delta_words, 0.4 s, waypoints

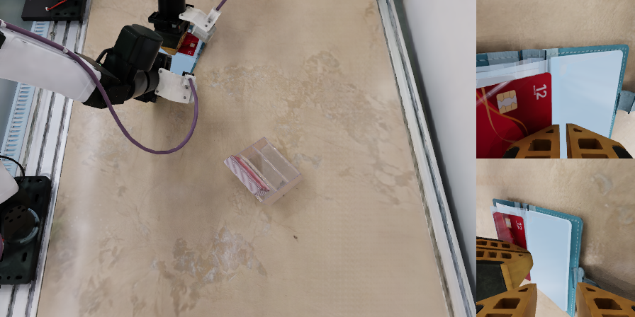R -153 716 562, 24 68 69, -23 73 -64, 25. L -142 730 635, -8 93 -36, -26 -36 -89, 0. Camera 753, 1 90 44, 100 -1 0

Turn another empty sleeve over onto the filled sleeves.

R right 0 tipaway 0 open 1 L left 2 down 5 away 7 tipaway 2 tipleft 1
